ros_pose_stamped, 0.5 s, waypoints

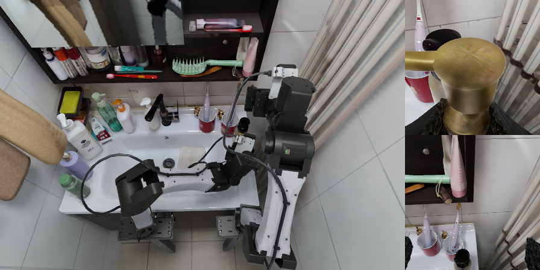R 265 -221 483, 93 -8 -37, -9 -100 0, 94. L 263 -200 196, 86 -39 -33, -40 -92 2, 32. Camera -160 -32 946, 53 -1 -85, -2 -100 -1
right_pose: {position: {x: 0.2649, y: -0.2215, z: 0.4827}, orientation: {x: 0.827, y: -0.037, z: 0.561, w: 0.024}}
right_gripper: {position: 0.0940}
left_pose: {position: {x: 0.2632, y: -0.1995, z: 0.1961}, orientation: {x: 0.799, y: -0.160, z: 0.565, w: 0.128}}
left_gripper: {position: 0.0322}

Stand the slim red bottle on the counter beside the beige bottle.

right_pose: {position: {x: 0.2649, y: -0.2215, z: 0.4828}, orientation: {x: 0.826, y: -0.037, z: 0.561, w: 0.024}}
left_pose: {position: {x: 0.2624, y: -0.2010, z: 0.1909}, orientation: {x: 0.796, y: -0.162, z: 0.565, w: 0.140}}
left_gripper: {position: 0.0223}
